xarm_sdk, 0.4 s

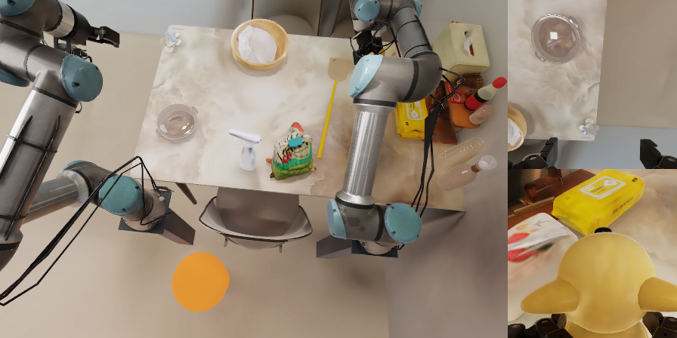R 705 -418 65, -43 -43 -79, -70 72 -1, 82. L 377 488 434, 48 1 -88, -3 100 0, 88. Camera -194 12 1069, 35 2 -94, 10 -100 1
right.set_servo_cartesian([705.3, -418.2, 65.4, -179.6, -37.6, -136.1])
right.set_gripper_position(799)
left.set_servo_cartesian([376.9, 487.8, 433.7, -179.9, 28.9, -178.1])
left.set_gripper_position(850)

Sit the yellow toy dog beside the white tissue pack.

right.set_servo_cartesian([705.1, -421.0, 43.7, -180.2, -37.9, -134.8])
right.set_gripper_position(850)
